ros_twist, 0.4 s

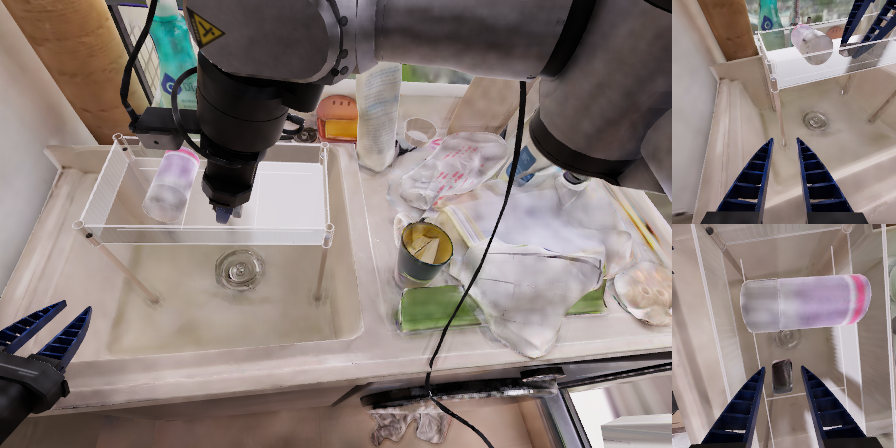R 409 91 105, 4 26 -96, 99 -16 0, 46. L 269 279 64, 86 -26 -44, -29 -96 -2, 29. Camera 115 7 507, 53 -15 -83, -10 -99 12

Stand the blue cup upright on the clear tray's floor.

right_twist: {linear: {x: -0.005, y: -0.016, z: 0.048}, angular: {x: 0.00, y: 0.00, z: 0.00}}
right_gripper: {position: 0.046}
left_twist: {linear: {x: 0.000, y: 0.000, z: 0.000}, angular: {x: 0.00, y: 0.00, z: 0.00}}
left_gripper: {position: 0.030}
